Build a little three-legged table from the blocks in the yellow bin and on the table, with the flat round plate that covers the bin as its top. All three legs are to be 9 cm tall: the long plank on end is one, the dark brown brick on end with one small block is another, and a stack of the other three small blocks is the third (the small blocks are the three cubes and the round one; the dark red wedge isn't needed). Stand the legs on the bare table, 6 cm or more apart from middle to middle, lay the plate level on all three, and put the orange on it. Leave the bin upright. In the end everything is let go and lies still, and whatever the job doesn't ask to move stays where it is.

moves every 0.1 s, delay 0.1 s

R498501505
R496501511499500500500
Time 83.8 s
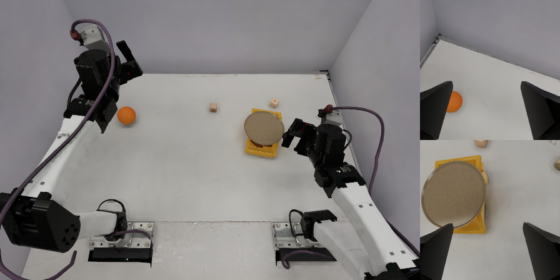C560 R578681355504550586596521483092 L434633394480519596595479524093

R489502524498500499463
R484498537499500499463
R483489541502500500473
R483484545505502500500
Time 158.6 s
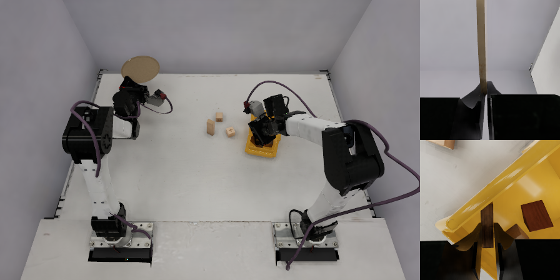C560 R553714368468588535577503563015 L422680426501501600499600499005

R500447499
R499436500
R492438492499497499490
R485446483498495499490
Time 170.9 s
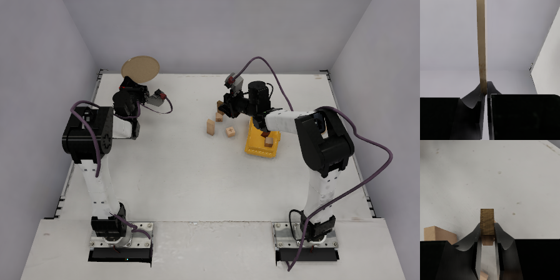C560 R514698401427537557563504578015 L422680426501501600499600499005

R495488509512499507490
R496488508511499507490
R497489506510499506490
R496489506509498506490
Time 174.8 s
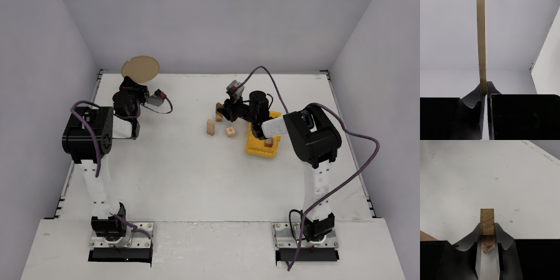C560 R513704404424525560562500579015 L422680426501501600499600499005

R501511497
R501512496
R501511497
R501508497
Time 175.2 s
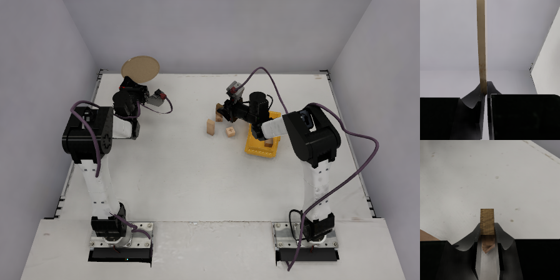C560 R513705403424525560561500579015 L422680426501501600499600499005

R500505498
R501505498
R500505499
R500505498
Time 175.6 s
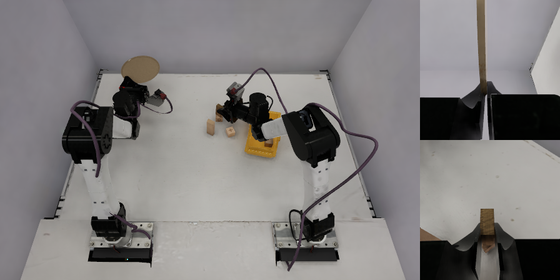C560 R513706403423524560561500579015 L422680426501501600499600499005

R500505499
R500505499
R500504499
R500500500500500500490
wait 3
R500500500500500500533
R500500500500500500533
R500500500500500500529
R500496501
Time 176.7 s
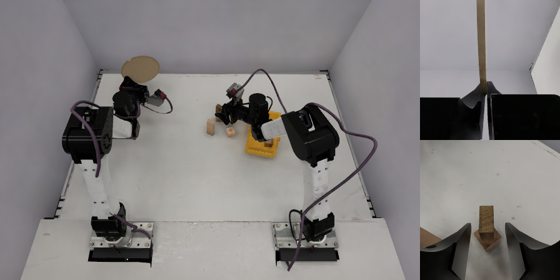C560 R514708403424526559561501579047 L422680426501501600499600499005

R499492502
R499492502
R499492502
R500489501
R501486501
R506479497
R511471493
R514456491
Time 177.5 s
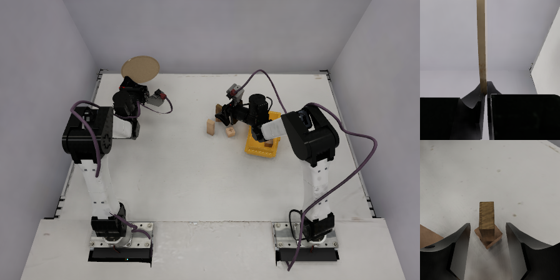C560 R514708402424527559561502579047 L422680426501501600499600499005

R514442493504500501500
R513439495502500497500
R513445494500500492500
R519465492495500484500
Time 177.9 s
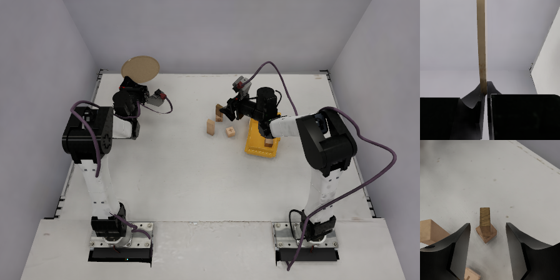C560 R519692400425527560562500578047 L422680426501501600499600499005

R524479493493501479500
R530493491491501475500
R535503487489501473500
R536506483489499472500
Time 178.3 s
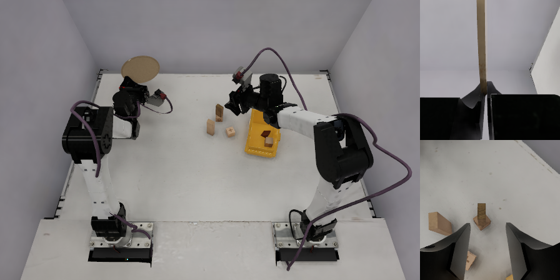C560 R524687398430541558561494579047 L422680426501501600499600499005

R537505481489498472500
R537501479490496473500
R537498478491495474500
R537497475491493474500
